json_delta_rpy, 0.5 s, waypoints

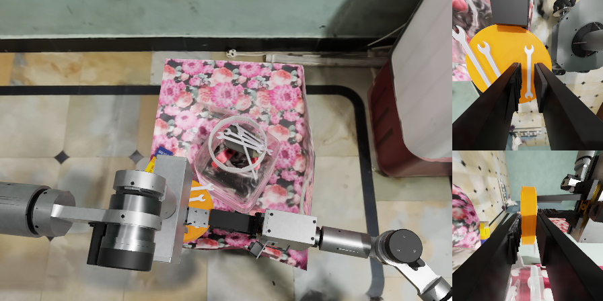R 340 -54 217, 17 98 -2, 1 2 100, 19. L 334 10 238, 1 0 -100, -99 11 -1, 16. Camera 240 -89 917, 31 3 -95, 1 -100 -3

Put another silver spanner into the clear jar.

{"right": {"position": {"x": 1.0, "y": -0.4, "z": -0.3}, "rotation": {"roll": -0.1, "pitch": -0.2, "yaw": -0.2}, "grip": 0.00}, "left": {"position": {"x": -1.1, "y": -0.6, "z": 2.1}, "rotation": {"roll": -0.4, "pitch": 0.3, "yaw": 0.0}, "grip": 0.02}}
